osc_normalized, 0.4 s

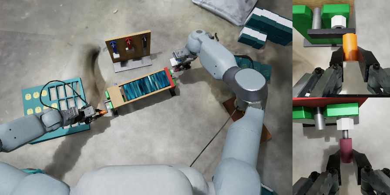R 564 -205 128, -5 14 -99, 95 32 0, 17. L 332 216 126, 22 -61 -76, -95 -33 -1, 20. Camera 126 -12 1329, 23 -1 -97, -3 -100 0

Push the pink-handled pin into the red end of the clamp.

[-0.023, 0.070, 0.002, 0.000, 0.000, 0.000, 1.00, 0.000, 0.000, 0.000, 0.000, 0.000, 0.000, 1.00]
